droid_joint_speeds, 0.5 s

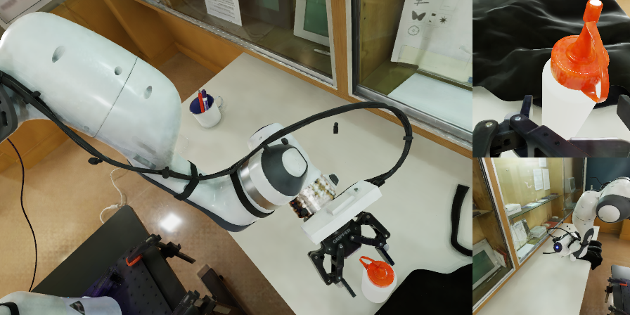R joints 7 46 -28 -114 -62 140 -40, 498 -351 111, -15 -80 -58, -98 18 1, 88. Camera 388 -391 714, 18 61 -78, 70 -63 -33

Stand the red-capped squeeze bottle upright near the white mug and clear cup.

[-0.01, 0.01, -0.01, 0.01, 0.00, 0.01, 0.00, 0.00]
